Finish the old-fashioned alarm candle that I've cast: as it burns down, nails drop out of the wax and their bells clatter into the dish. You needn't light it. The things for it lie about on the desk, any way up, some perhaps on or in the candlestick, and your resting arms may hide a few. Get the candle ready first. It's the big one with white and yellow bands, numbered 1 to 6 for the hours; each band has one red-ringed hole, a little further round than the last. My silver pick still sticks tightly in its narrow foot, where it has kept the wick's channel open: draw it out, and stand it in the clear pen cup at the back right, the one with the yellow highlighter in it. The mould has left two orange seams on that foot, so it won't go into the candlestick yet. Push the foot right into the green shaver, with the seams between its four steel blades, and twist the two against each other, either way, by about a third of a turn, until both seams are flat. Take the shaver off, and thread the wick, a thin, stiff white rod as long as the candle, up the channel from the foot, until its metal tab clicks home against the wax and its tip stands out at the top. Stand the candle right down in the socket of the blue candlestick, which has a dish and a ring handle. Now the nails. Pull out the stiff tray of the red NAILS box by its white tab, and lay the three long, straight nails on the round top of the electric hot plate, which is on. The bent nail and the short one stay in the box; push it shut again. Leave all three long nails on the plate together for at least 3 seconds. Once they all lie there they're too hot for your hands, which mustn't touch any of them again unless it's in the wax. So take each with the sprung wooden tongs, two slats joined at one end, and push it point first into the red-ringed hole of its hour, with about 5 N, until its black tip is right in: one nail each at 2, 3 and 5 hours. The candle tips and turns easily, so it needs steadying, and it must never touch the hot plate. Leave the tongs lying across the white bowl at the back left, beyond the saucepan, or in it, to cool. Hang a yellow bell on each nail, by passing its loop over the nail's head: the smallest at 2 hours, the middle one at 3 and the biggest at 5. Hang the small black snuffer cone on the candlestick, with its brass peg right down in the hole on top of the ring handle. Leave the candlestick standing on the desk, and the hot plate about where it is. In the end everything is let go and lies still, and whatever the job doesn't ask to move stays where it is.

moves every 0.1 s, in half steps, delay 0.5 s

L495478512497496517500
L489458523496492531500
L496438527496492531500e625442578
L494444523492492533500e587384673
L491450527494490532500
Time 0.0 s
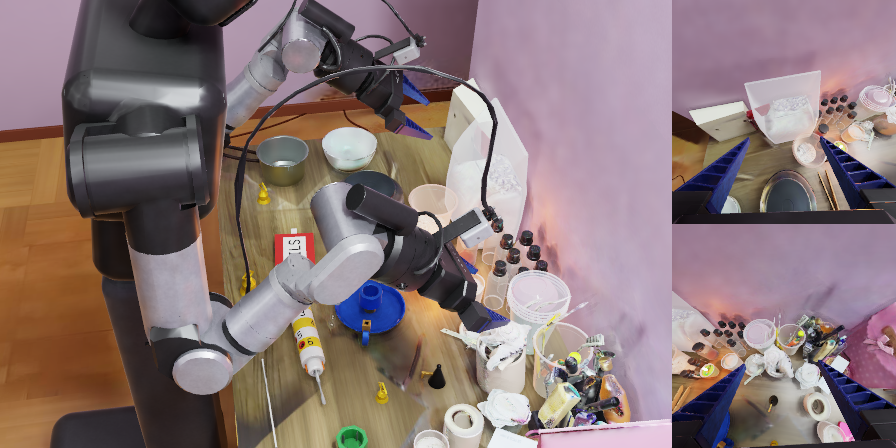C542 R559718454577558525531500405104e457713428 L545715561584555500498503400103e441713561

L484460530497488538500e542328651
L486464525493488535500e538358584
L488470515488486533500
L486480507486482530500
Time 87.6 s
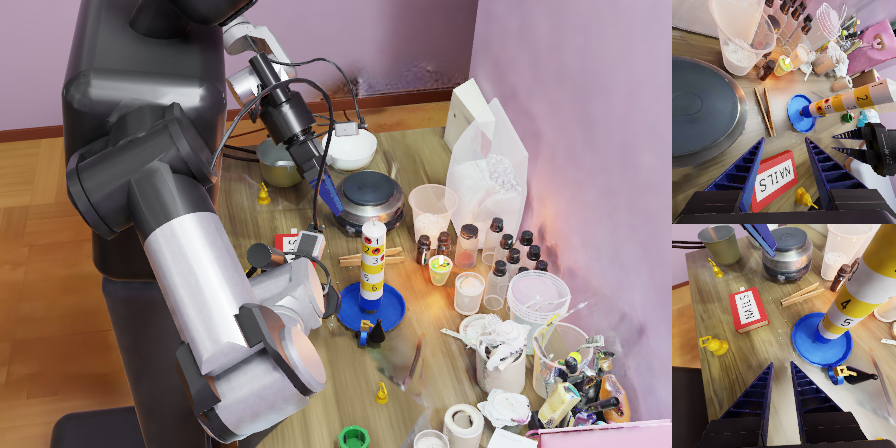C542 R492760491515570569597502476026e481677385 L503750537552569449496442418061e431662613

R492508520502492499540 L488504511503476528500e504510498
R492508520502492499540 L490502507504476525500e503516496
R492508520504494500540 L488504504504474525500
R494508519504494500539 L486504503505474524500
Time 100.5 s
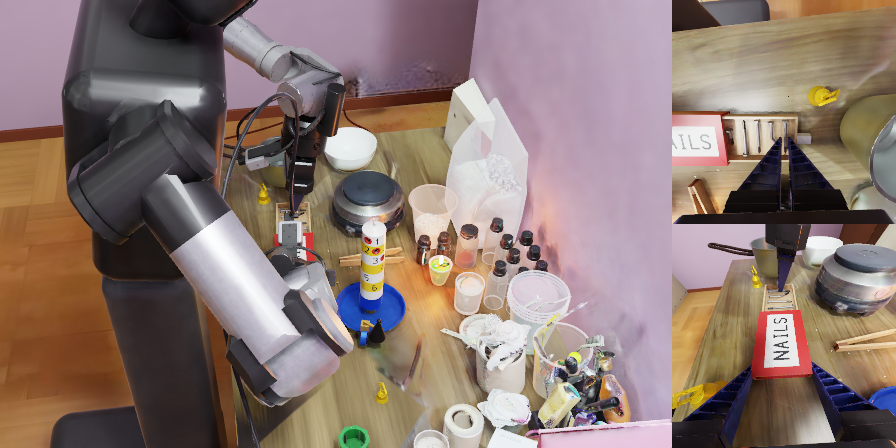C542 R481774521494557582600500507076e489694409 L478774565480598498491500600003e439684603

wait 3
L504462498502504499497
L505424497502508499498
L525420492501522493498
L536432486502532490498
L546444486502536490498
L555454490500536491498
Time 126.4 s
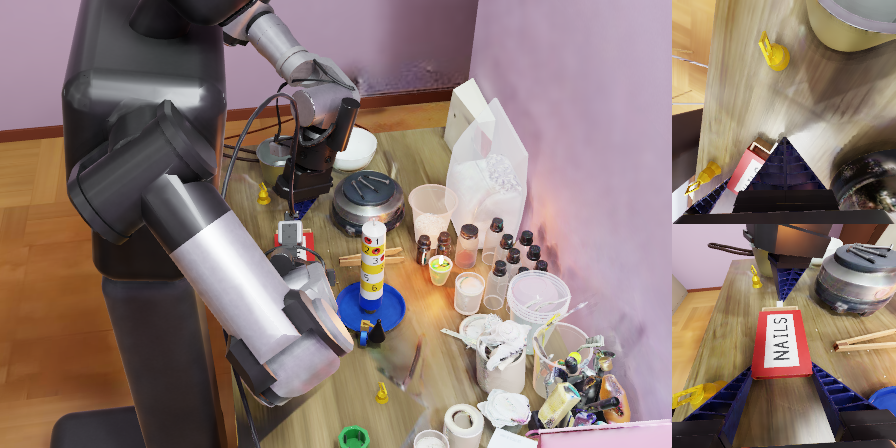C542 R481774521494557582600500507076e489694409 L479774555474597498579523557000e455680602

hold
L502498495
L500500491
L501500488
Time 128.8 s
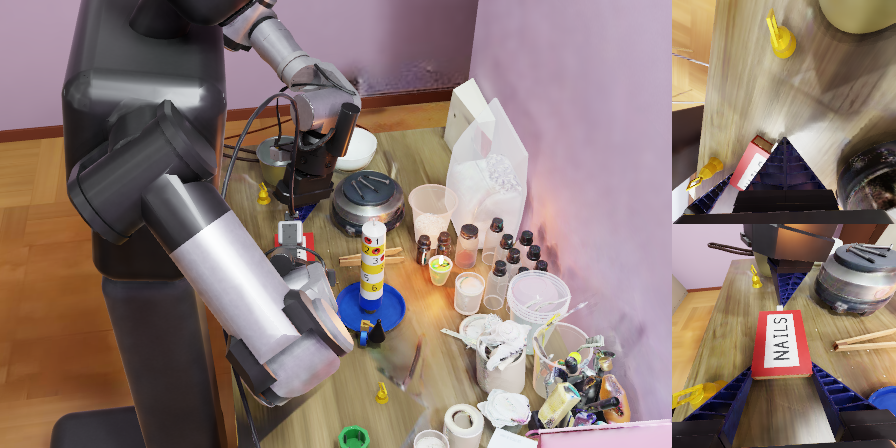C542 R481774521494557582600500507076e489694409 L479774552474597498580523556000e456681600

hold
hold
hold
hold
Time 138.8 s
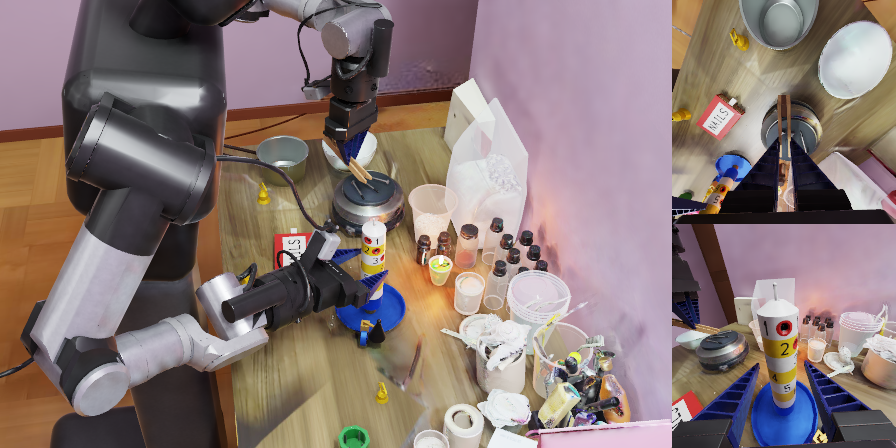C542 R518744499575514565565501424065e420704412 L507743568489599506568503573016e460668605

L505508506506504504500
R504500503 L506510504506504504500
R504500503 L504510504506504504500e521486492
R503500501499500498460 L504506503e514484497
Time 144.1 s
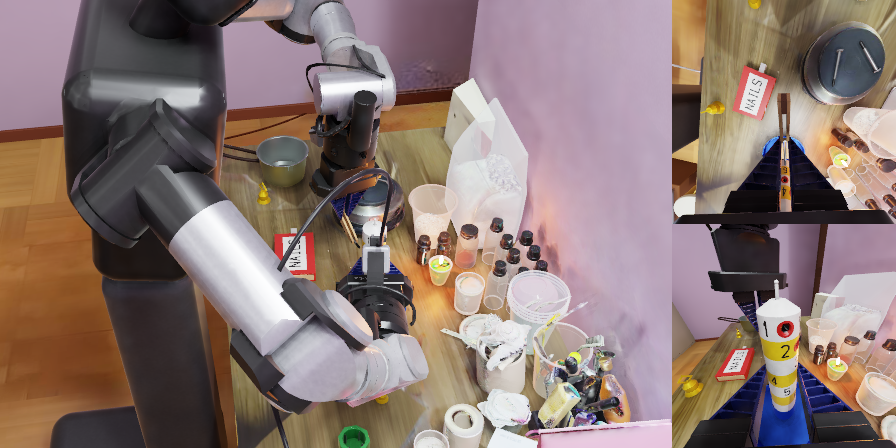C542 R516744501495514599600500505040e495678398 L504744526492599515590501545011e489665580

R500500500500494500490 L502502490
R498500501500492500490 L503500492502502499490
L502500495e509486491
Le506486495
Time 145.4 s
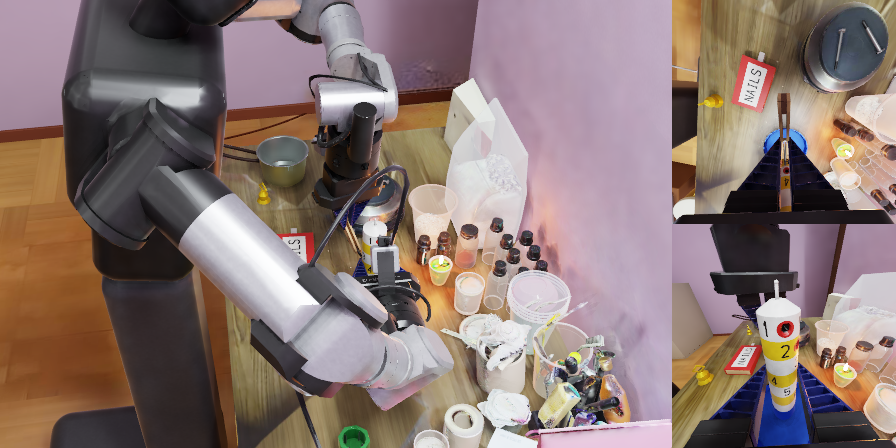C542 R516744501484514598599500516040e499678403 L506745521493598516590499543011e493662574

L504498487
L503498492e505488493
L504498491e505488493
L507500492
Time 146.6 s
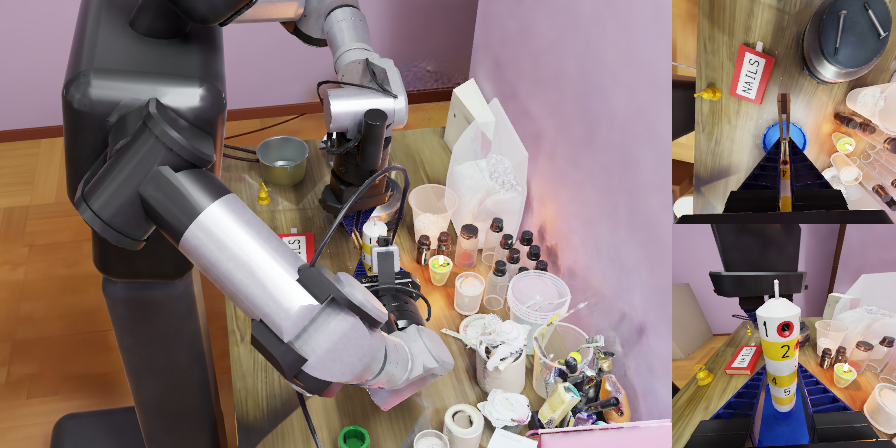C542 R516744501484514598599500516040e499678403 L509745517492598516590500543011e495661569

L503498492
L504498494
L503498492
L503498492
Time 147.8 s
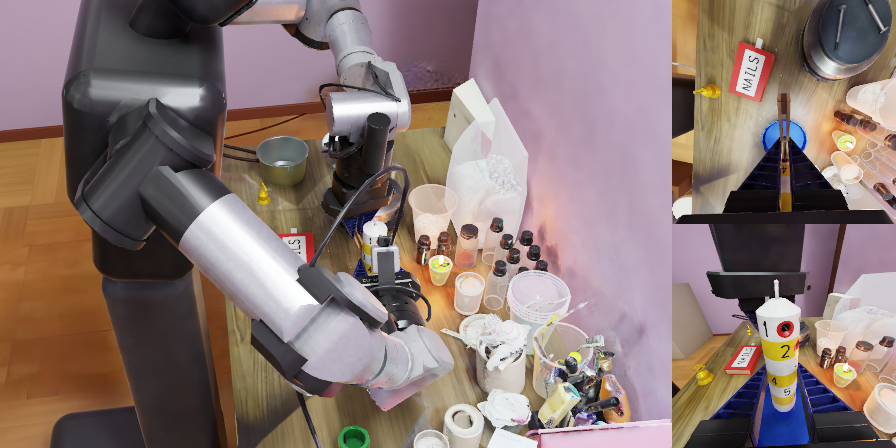C542 R516744501484514598599500516040e499678403 L509745515492599515590500543014e496661567

hold
hold
hold
hold
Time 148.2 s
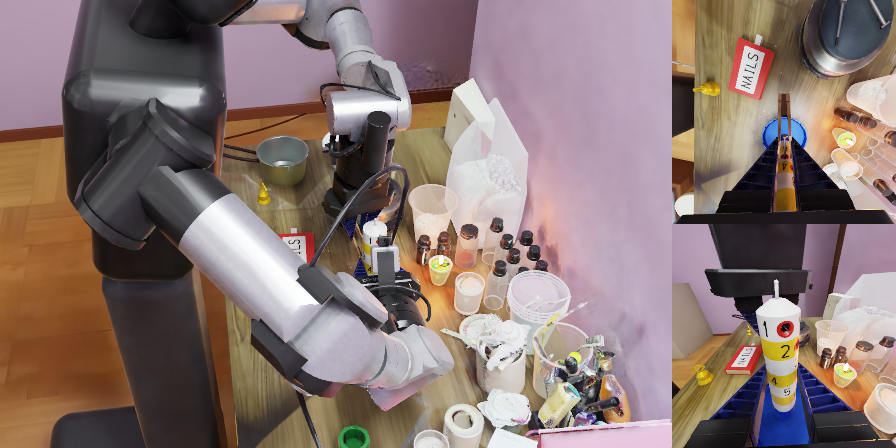C542 R516744501484514598599500516040e499678403 L510745515493599515591500542019e495660569

hold
L496478518
L492456538
L496464554
L498482564
L497490566
L497496564499500503500
L496502567
L495506565
L495508565
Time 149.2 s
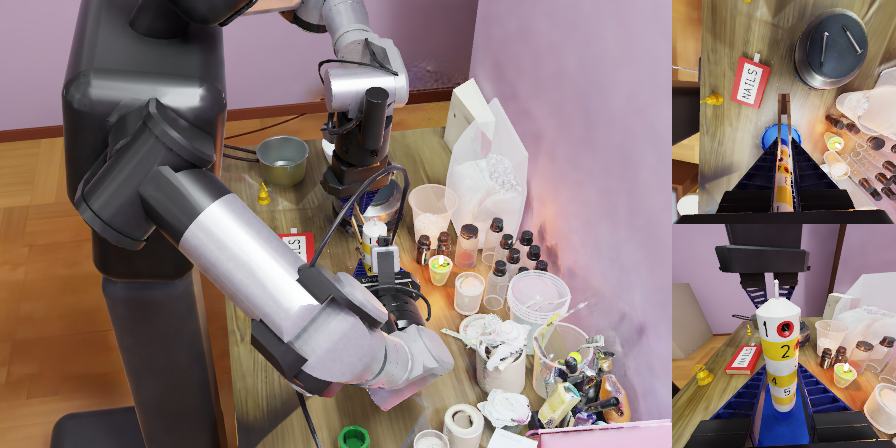C542 R516744501484514598599500516040e499678403 L509738526493599516591500542019e492656577

L496510567501500502500
L496510567
L495510565503500501500
L495510561504500500500
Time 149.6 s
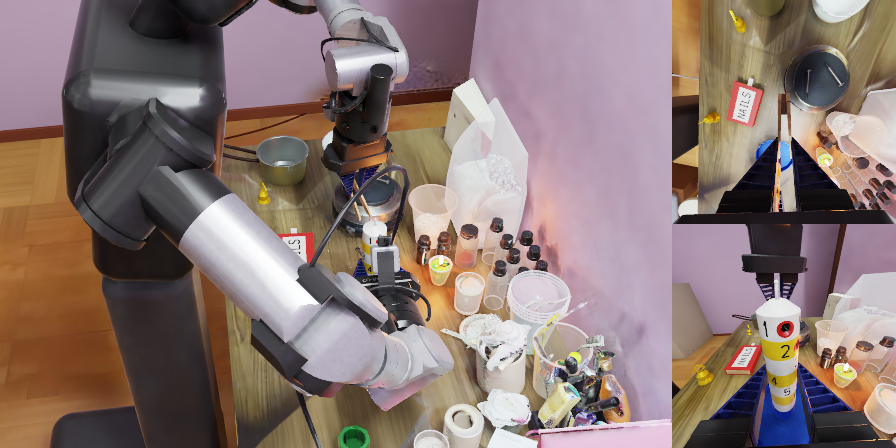C542 R516744501484514598599500516040e499678403 L509738540492598515591501542019e486653588

L494508550
L496506540503500501500
L496504524
L499510516
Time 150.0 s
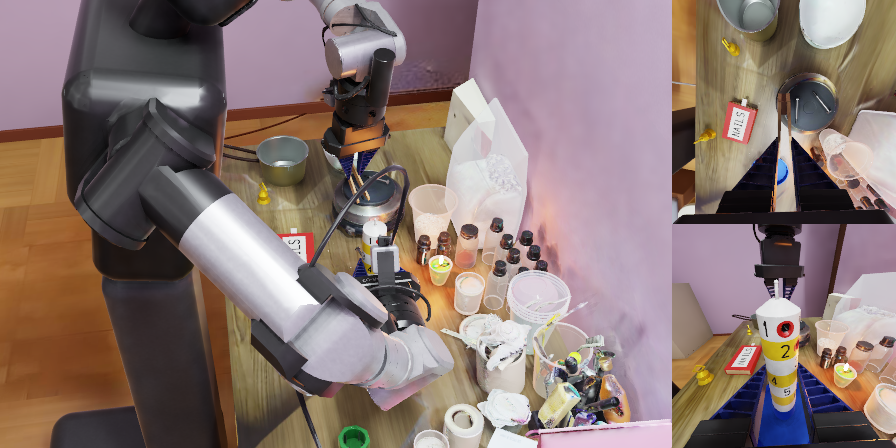C542 R516744501484514598599500516040e499678403 L508740554492598517591501541019e479651596

L499514516
L497516517
L498514514501500502500e495514503
L498510510e496514502
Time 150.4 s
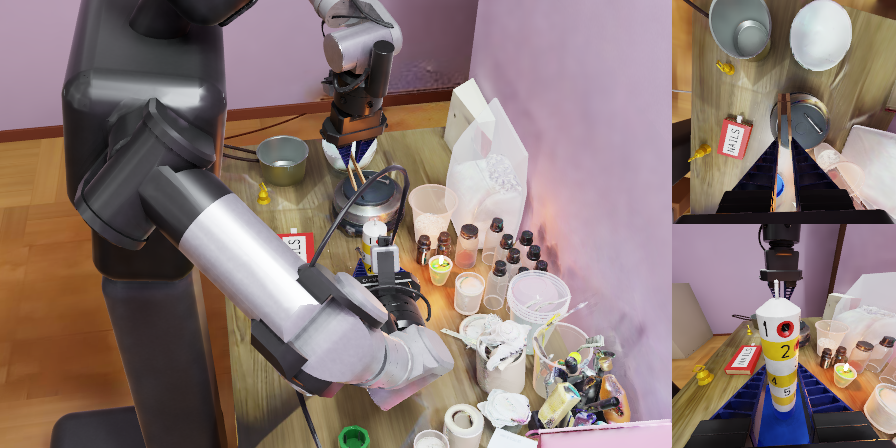C542 R516744501484514598599500516040e499678403 L508741562492598519591500540019e474650600

L501508506
L501508506
L499510507
L499508507
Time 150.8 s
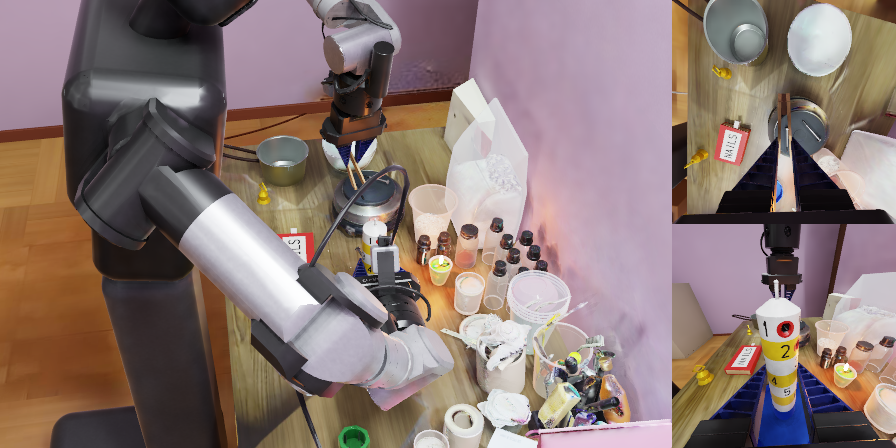C542 R516744501484514598599500516040e499678403 L507744566491598519592500540019e473651601

L498504505
hold
hold
hold
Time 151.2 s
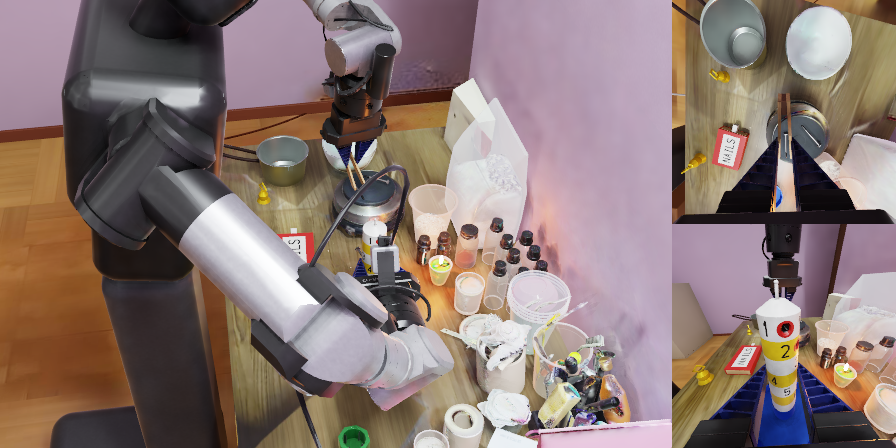C542 R516744501484514598599500516040e499678403 L508745567491598519592500540019e472652601

L500508500506500504500
L501512502511500504500
L502512499511500504500
L500512500506500504500
L502512499
L500510500
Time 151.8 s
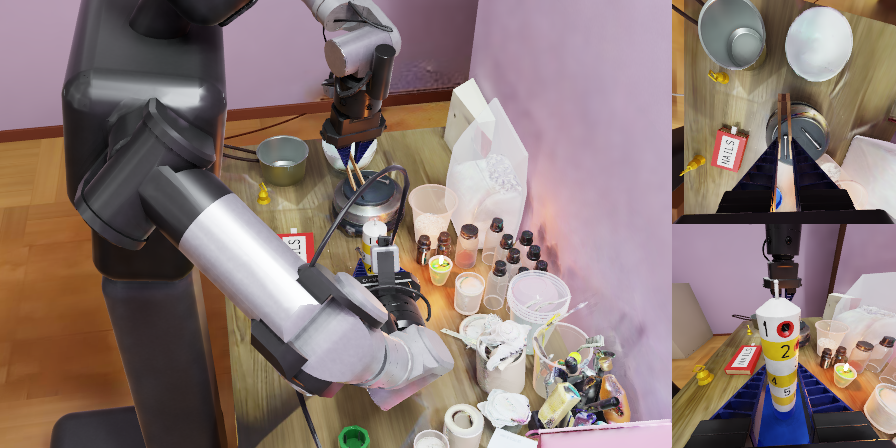C542 R516744501484514598599500516040e499678403 L507746568490597521592501540019e473653601

L499504498
hold
L501498497500500500481
L501498497500500500481
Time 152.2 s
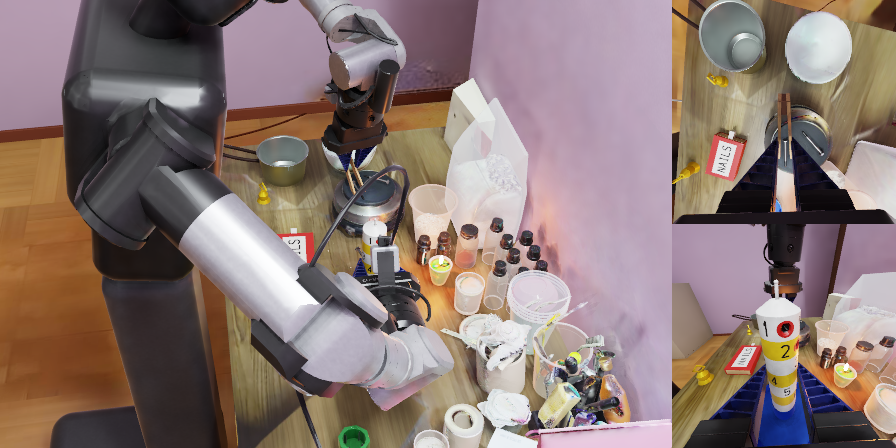C542 R516744501484514598599500516040e499678403 L508749568488596526592500540019e476655598

L499500498498500501489
L498500496498500501489
L499500498500500500489
hold
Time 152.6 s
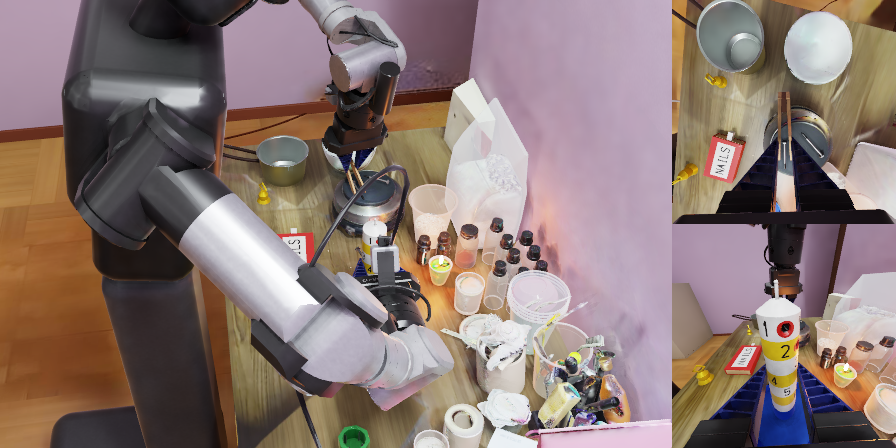C542 R516744501484514598599500516040e499678403 L508749568488596526592500540011e476656598

hold
hold
hold
L510478484500508500490
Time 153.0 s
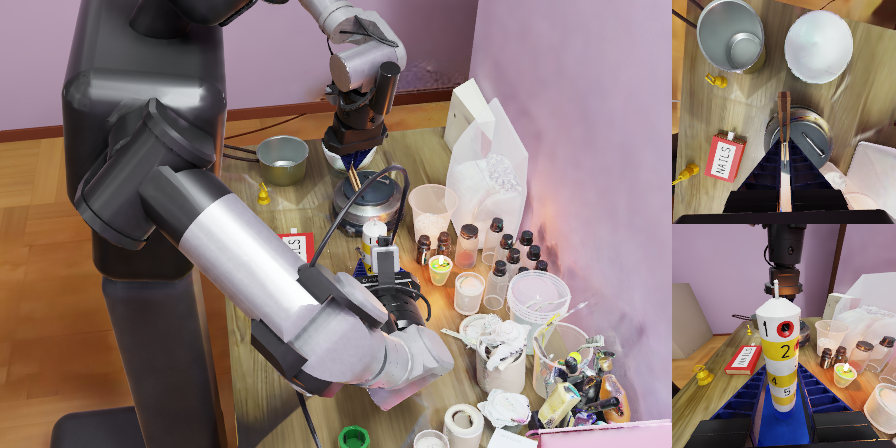C542 R516744501484514598599500516040e499678403 L507749568488596526592501540011e476656598

L520456470498516501490
L535458453496528500490
L538474447498534501490
L523488466498520501490
L523488470498522501490
L529484463499532503490
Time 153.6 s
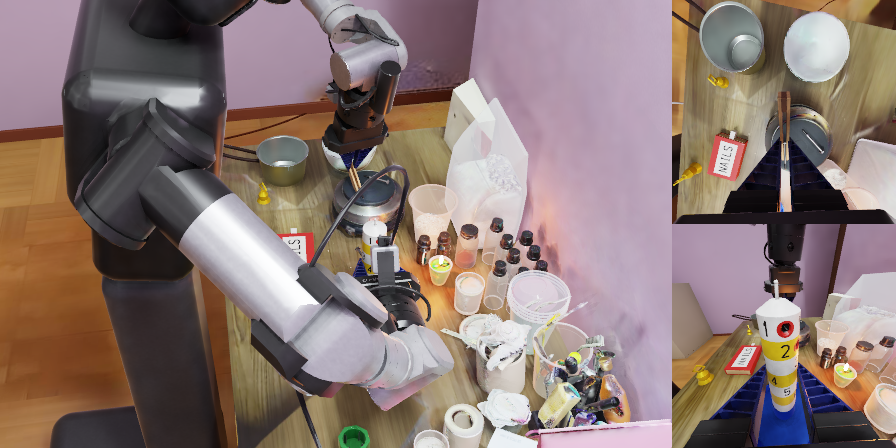C542 R516744501484514598599500516040e499678403 L509745565489596526594501535011e478655596

L531482455499536503490
L529484459498536501490
L528486461496536502490
L527488464498536501490
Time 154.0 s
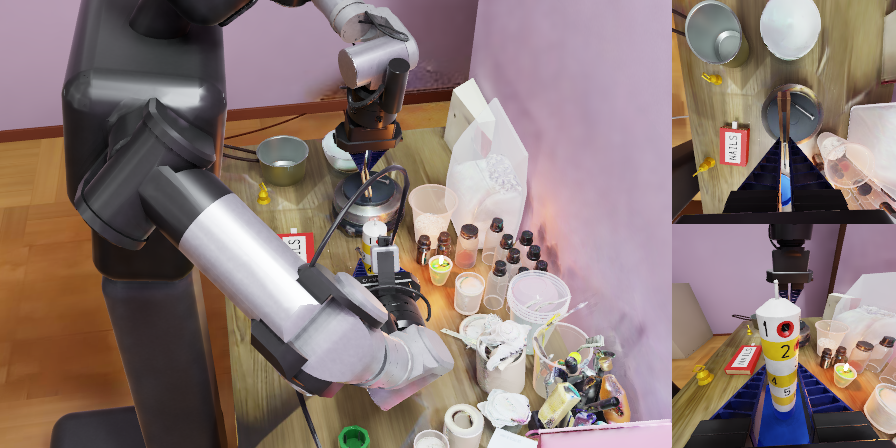C542 R516744501484514598599500516040e499678403 L515741557494596526599503515011e483654591

L526490462498536501490
L526490462498536501490
L529492463497536499490
L528492461497536499490
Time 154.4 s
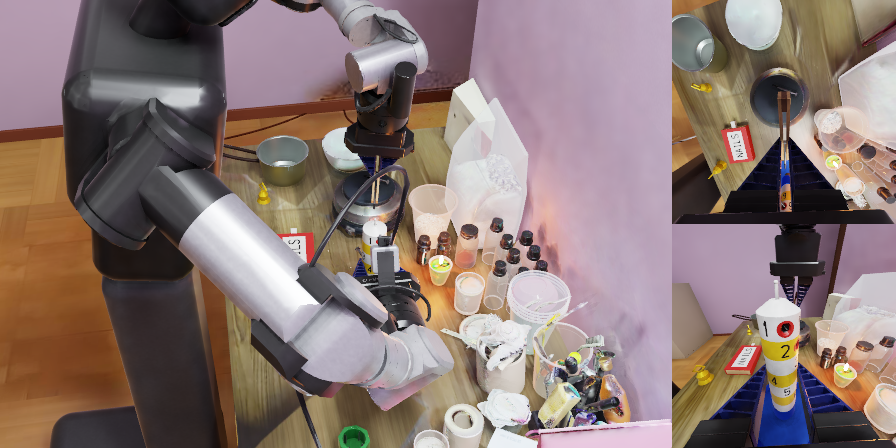C542 R516744501484514598599500516040e499678403 L521738548499597526599504486011e488653585

L527494460497536499490
L530494458499536498490
L531496455499536498490
L532496453497536499490
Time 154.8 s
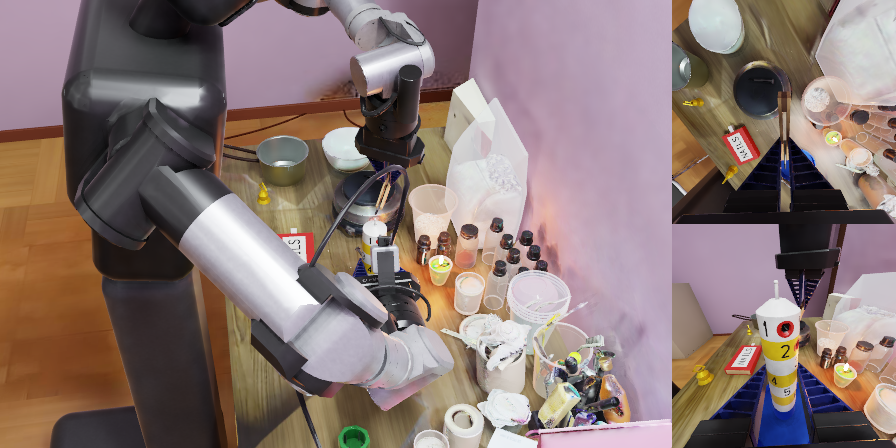C542 R516744501484514598599500516040e499678403 L526736540506597523591505459011e492652580

L535496449497536499490
L536498446498536496490
L522498469498520496490
L519500475499514498490
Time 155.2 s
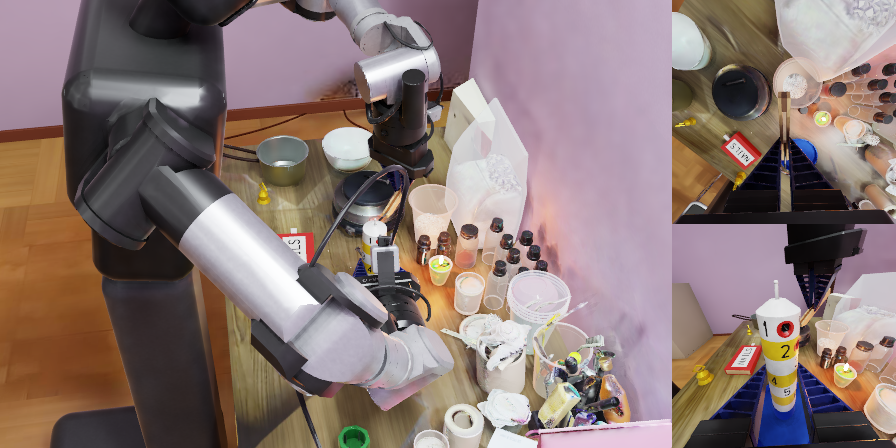C542 R516744501484514598599500516040e499678403 L532734530512597520576504435011e495652574

L522500469499520498490
L523500466499520498490
L520500477499514498490
L507500479499508498490
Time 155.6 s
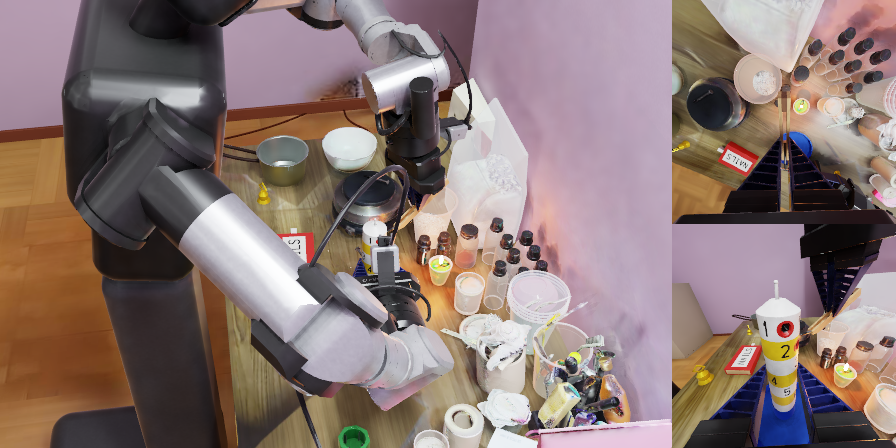C542 R516744501484514598599500516040e499678403 L538734521517597515559502420011e497652567

L498500483500506500490
L495500485500506500490
L496500488
L495500489500504500490
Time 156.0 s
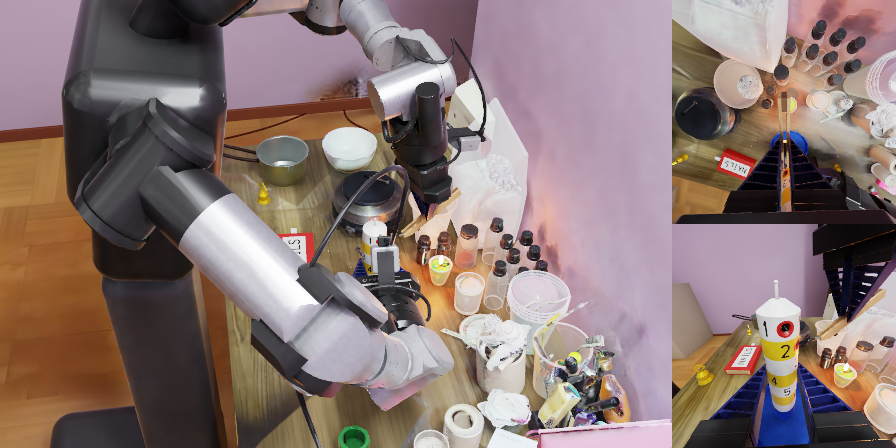C542 R516744501484514598599500516040e499678403 L542734514520597512548501412011e498652563

L496500491
L496500488500504500490
L497500490
hold
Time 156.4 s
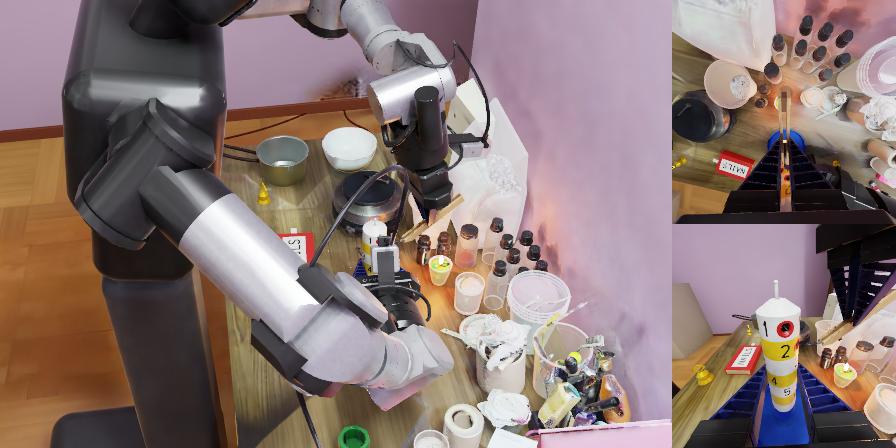C542 R516744501484514598599500516040e499678403 L541734511520597511545500411011e499652561

hold
hold
hold
L496500500
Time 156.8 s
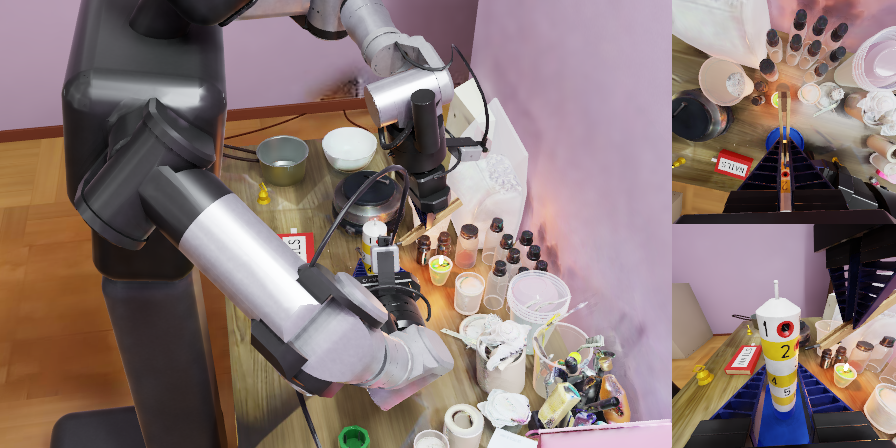C542 R516744501484514598599500516040e499678403 L540734509520597510543500410011e499652560

L490498498501498497490
L488498499
L490498498
L492500497
L492500497
L489500496
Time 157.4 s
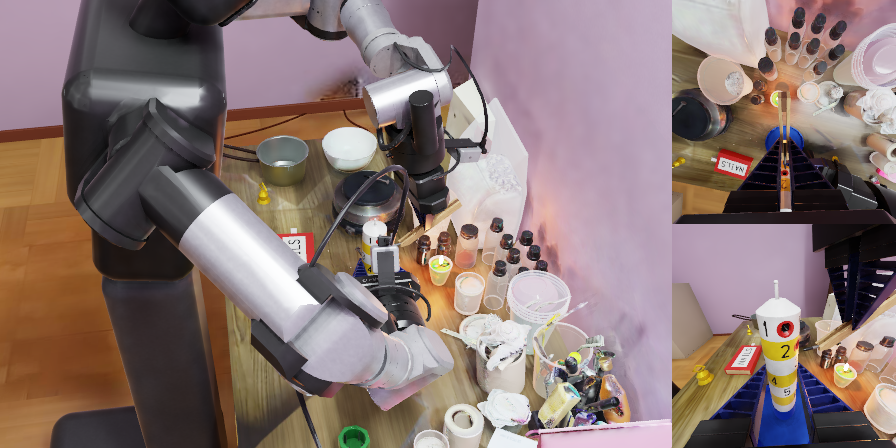C542 R516744501484514598599500516040e499678403 L539734508521597510543500410011e499652560

L489500496
L489500496
L488500495
L488500495
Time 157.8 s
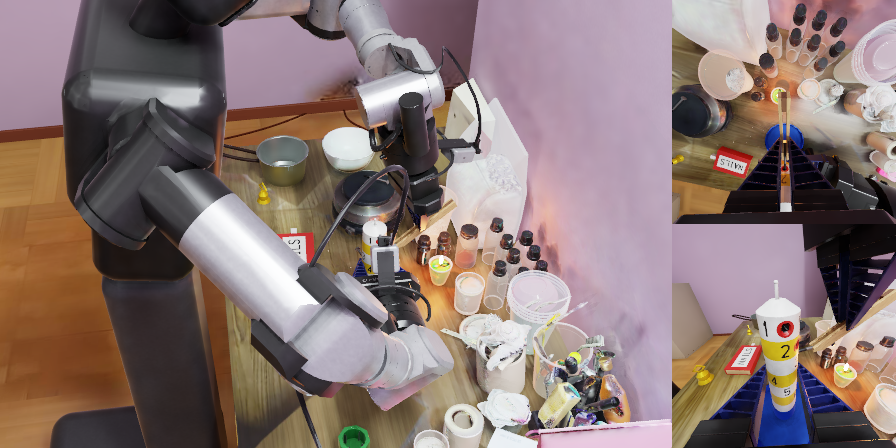C542 R516744501484514598599500516040e499678403 L537734508522597511544500410011e499652560

L488500495
L490500494
L493500495
L493500495
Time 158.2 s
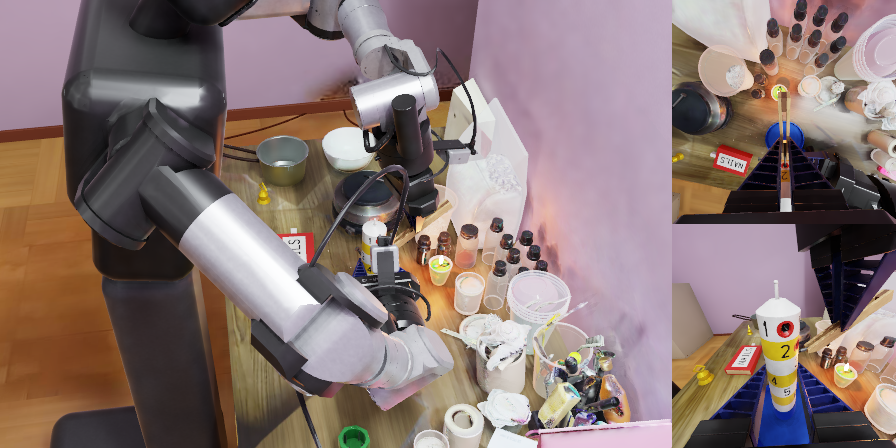C542 R516744501484514598599500516040e499678403 L535734507522597511544500410011e499652560

L495500494
L496500496
L496500496
L496500496
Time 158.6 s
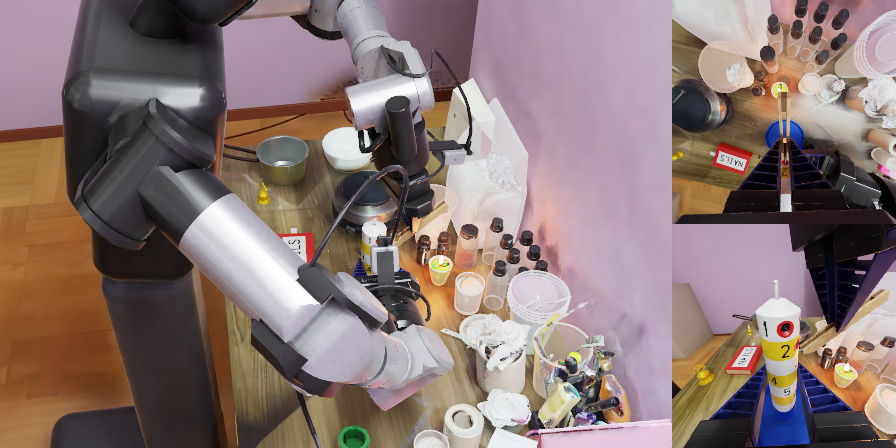C542 R516744501484514598599500517040e499678403 L534734507522597511544500410011e499652560

L496500496
L496500496
L496500496498500501514
L496500496498500501506
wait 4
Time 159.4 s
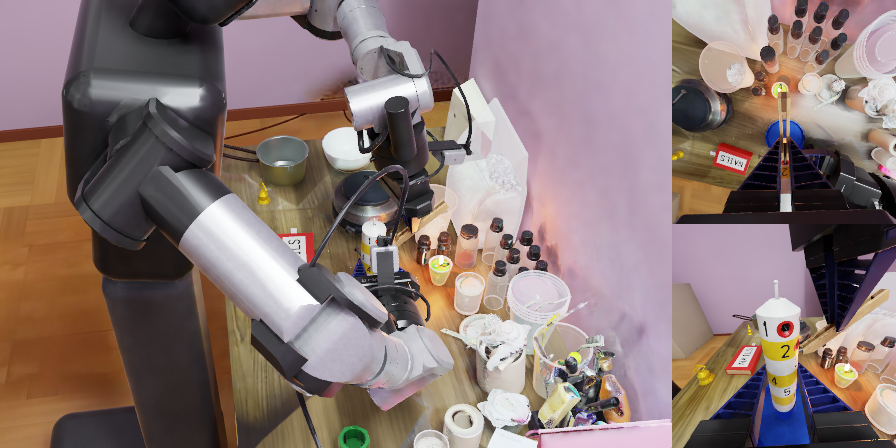C542 R516744501484514598599500516040e499678403 L533734506522597511544500410014e499652560

hold
hold
hold
hold
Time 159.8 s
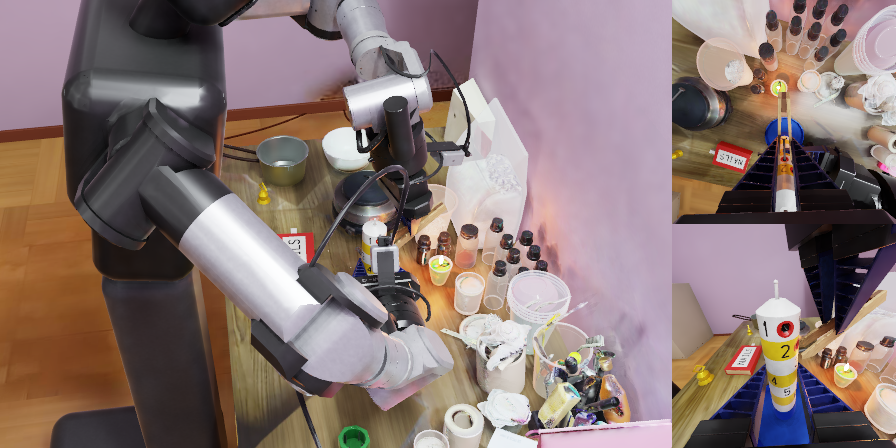C542 R516744501484514598599500516040e499678403 L533734506522597510544500410019e499651561

hold
L508478512501504502500
L517456521501510502500
L517462538498522501500
L506480548497532504500
L498494559496536504500
L498496564495536503500
L495502570496532502500
L496506567498530501500
L496506549498522501500e471512546
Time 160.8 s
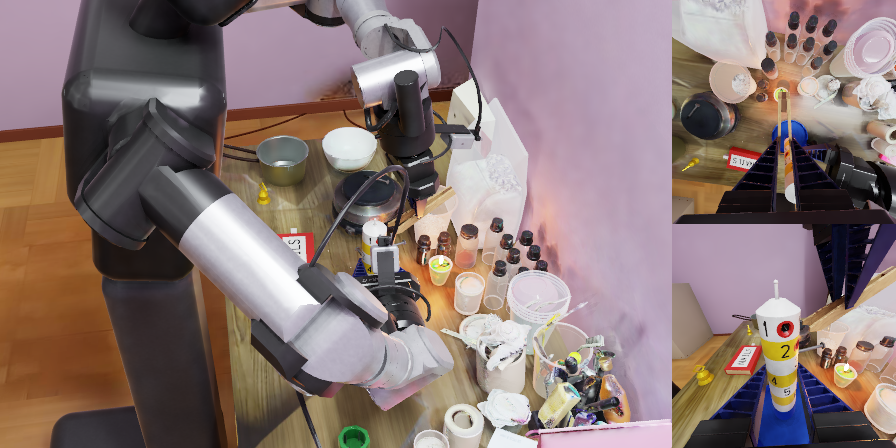C542 R516744501484514598599500516040e499678403 L536727514521598507529500404019e497648568

L493510548498520501500e468516543
L492516560499524498500
L493516562499522498500
L489520557499522498500
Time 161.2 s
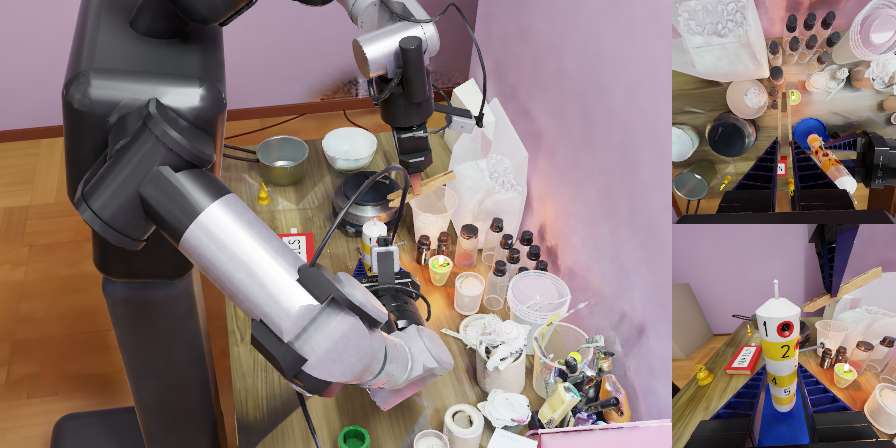C542 R516744501484514598599500516040e499678403 L536727528521598499503498400019e490647582

L488524560501524497500
L486528561501522497500
L485532559501522497500
L483532555503522496500
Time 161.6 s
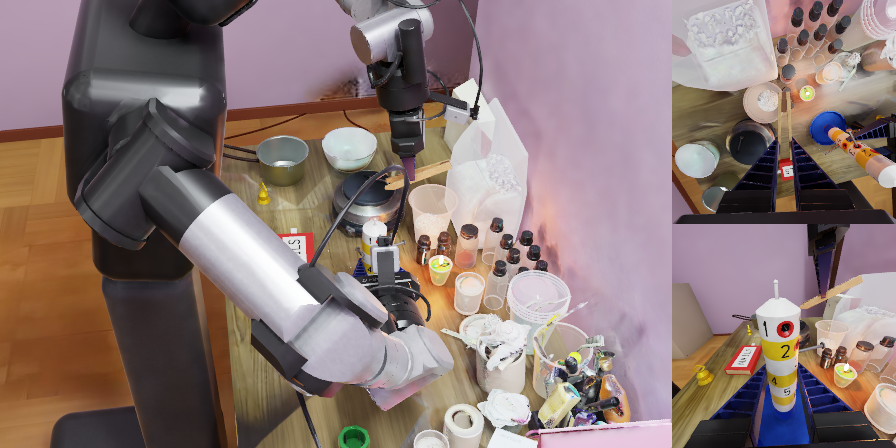C542 R516744501484514598599500516040e499678403 L535729539521598494487497401019e482648592

L483530547503518496500
L486524534501514497500
L488524521499508498500
L491524513500506500500
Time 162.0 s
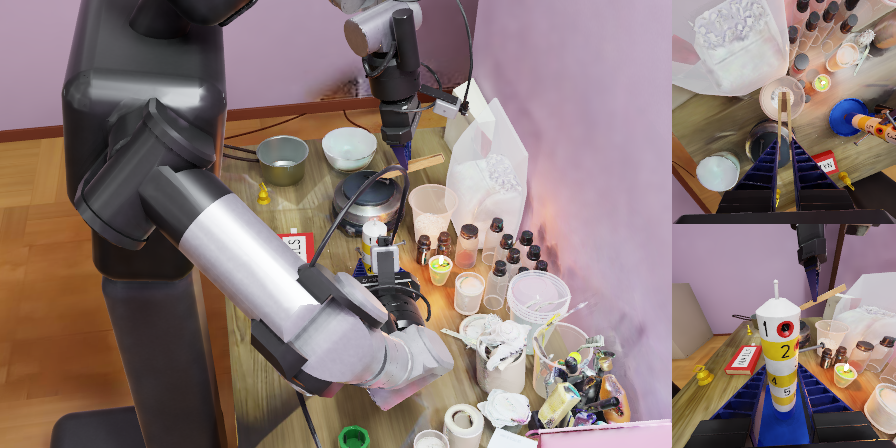C542 R516744501484514598599500516040e499678403 L534734552523597490470498405019e474648600

L492522511e491518504
L496518509502504499500e493516504
L496514504
L495512503
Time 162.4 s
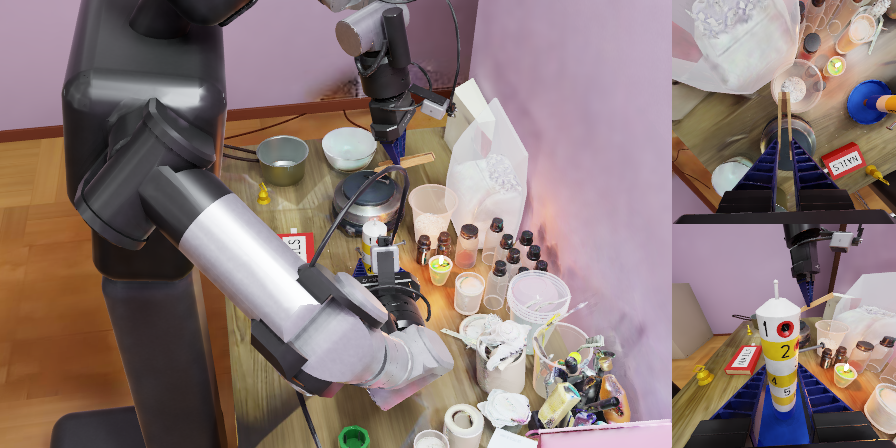C542 R516744501484514598599500516040e499678403 L532739559525596489460499408019e468649604

L496512504500502500500
L496512506
L496512506500504500500
L496510504
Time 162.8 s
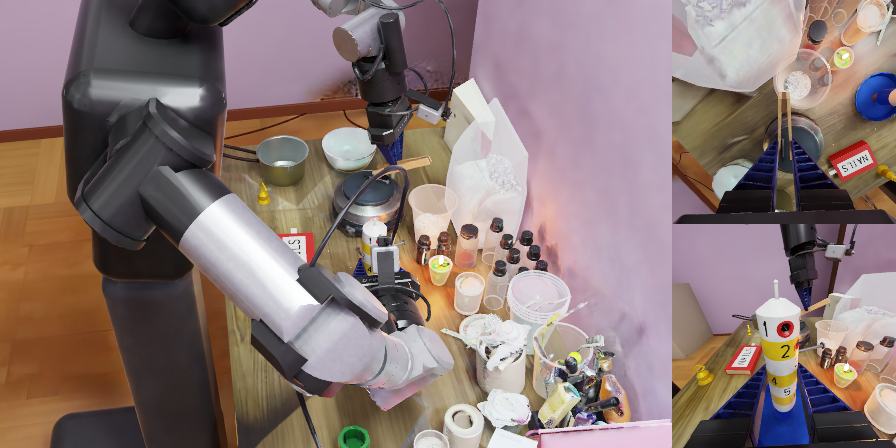C542 R516744501484514598599500516040e499678403 L531743561525596489458500409019e467651605

L497506504
hold
hold
hold
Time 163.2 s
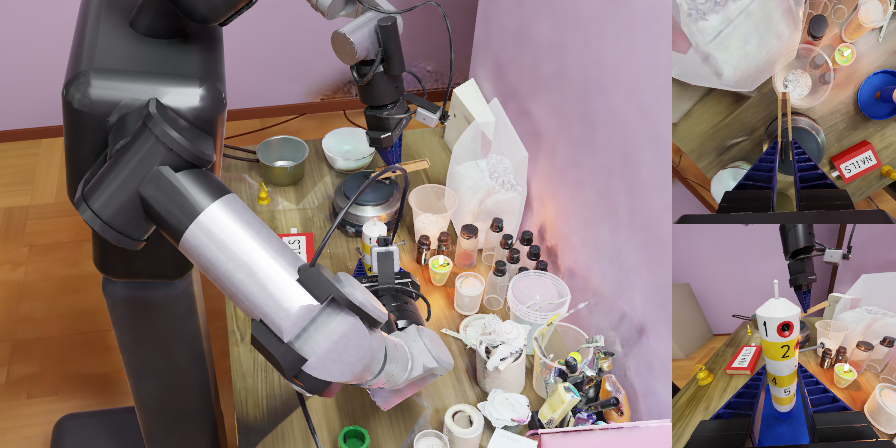C542 R516744501484514598599500516040e499678403 L530745562525596488456500410019e466652605

hold
L500508500504500507500
L502512499505500511500
L505512497505500511500
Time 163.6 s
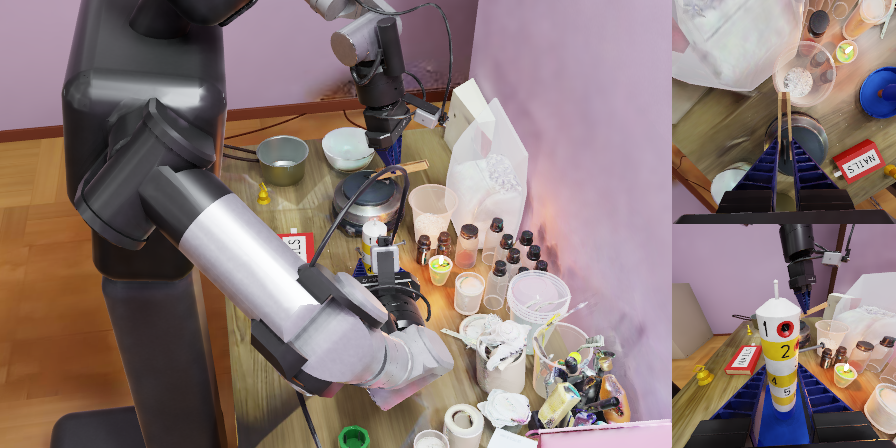C542 R516744501484514598599500516040e499678403 L530746563525596488456500410019e467653605

L504506498504500507500
L502506499
L500510500
L499512498
L499506498
hold
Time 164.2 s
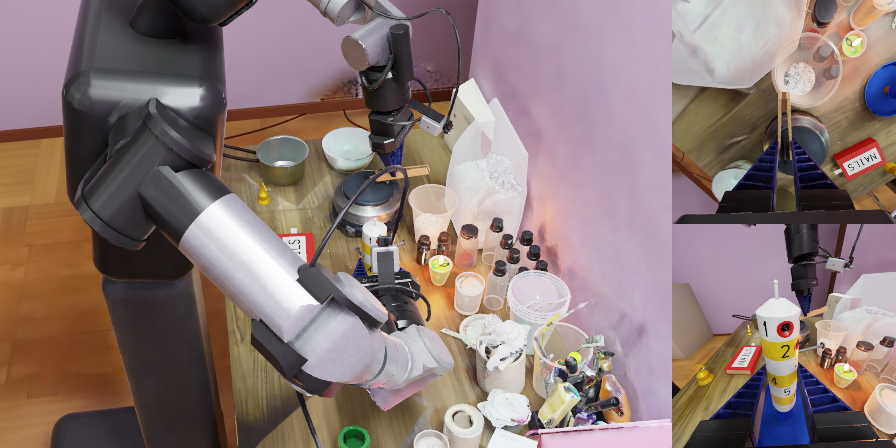C542 R516744501484514598599500516040e499678403 L531748562519598491456500410019e470654603

L499500498500502500481
L499500498500502500481
L500500500500500500489
L500500500500500500489
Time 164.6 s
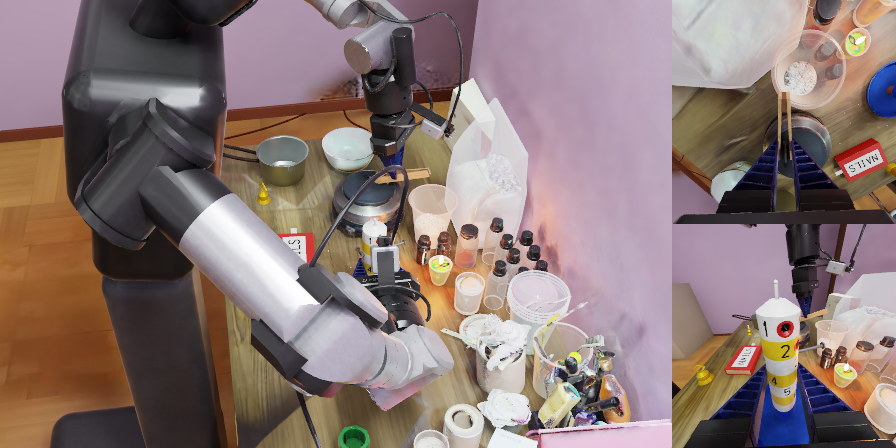C542 R516744501484514598599500516040e499678403 L531749562518598491456500410019e471655602

L499500498500500500489
hold
hold
hold
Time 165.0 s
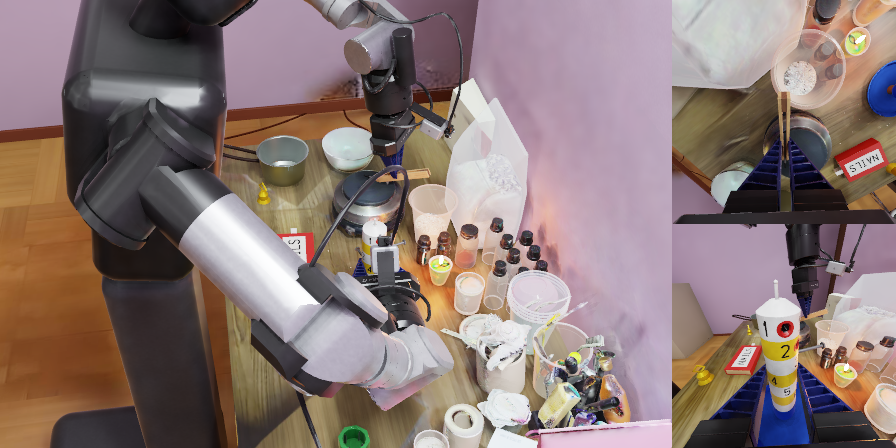C542 R516744501484514598599500516040e499678403 L531749562518598491455500411011e471655602

hold
L504478480
L509458460
L519460439
L518476433
L517482431499500498490
L520482432
L520480432
L520480434
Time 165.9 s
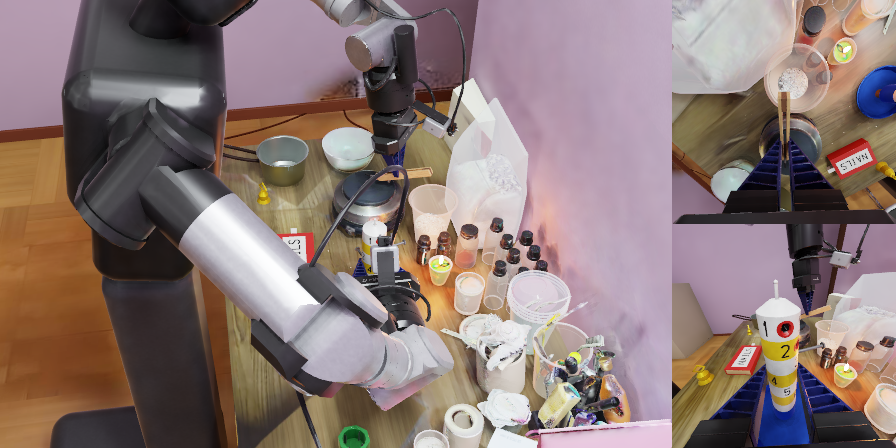C542 R516744501484514598599500516040e499678403 L532744555518598491456500410011e474654599

L521478436e533516459
L521478436499498498490e531516455
L520478434
L522476437498498501490
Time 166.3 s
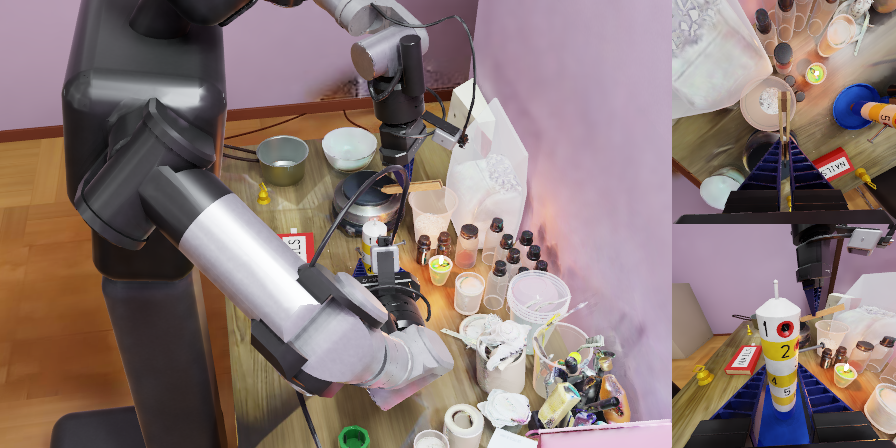C542 R516744501484514598599500516040e499678403 L535741541518598491456500410011e482655592

L524474436
L522476437498496501490
L520476434496496504490
L519476435494494505490
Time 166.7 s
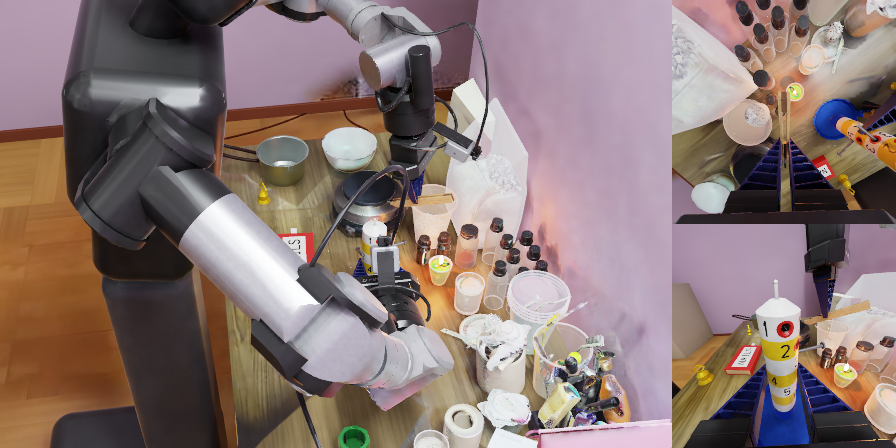C542 R516744501484514598599500516040e499678403 L539737527519598491456500410011e489657583

L520476436495494503490
L516482438492494506490e514510448
L511488443488492508490e509514455
L509494455490492507490
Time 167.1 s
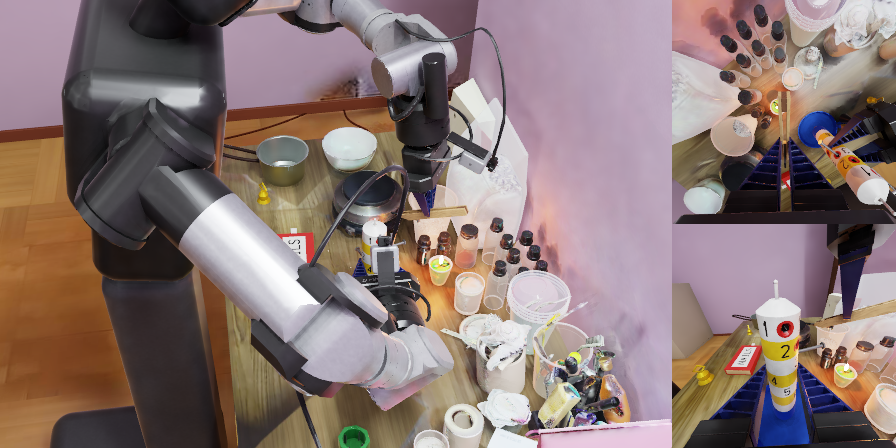C542 R516744501484514598599500516040e499678403 L542733513517598489458497409011e495657572

L504494464492494506490
L504492469493496504490
L504494482
L496496488496498502490
